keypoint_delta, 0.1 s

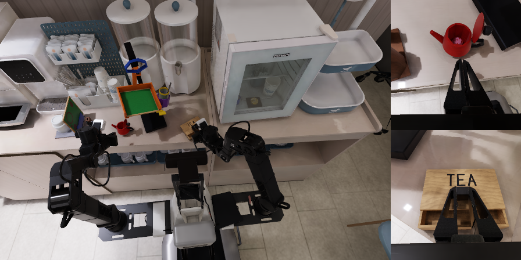R -16 880 545, -52 34 78, 84 0 55, 16. L -387 815 472, 10 58 81, 100 -6 -8, 0. Camera 917, -1 86 52, 100 2 0

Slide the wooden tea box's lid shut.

R510500482513500509486500491 L521504493480479517480480512
